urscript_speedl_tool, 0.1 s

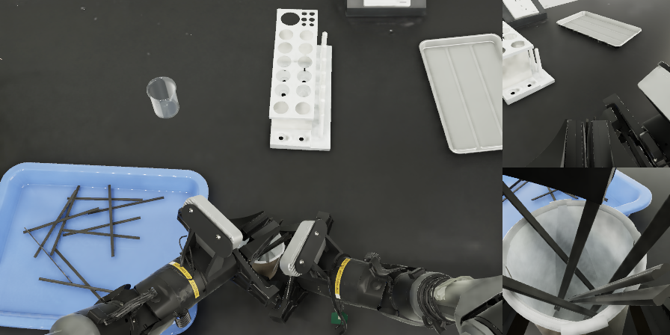R -14 819 307, -82 41 40, 45 2 89, 54. L -11 730 316, 68 34 65, 69 0 -72, 1. Camera 862, -3 87 48, 100 4 0

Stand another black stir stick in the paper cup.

speedl(in_tool([0.000, 0.000, 0.000, 0.00, 0.00, 0.00]), a=5) # right
rq_move(114) # right
speedl(in_tool([-0.002, -0.006, 0.000, 0.03, -0.05, -0.01]), a=5) # left
rq_move(255) # left
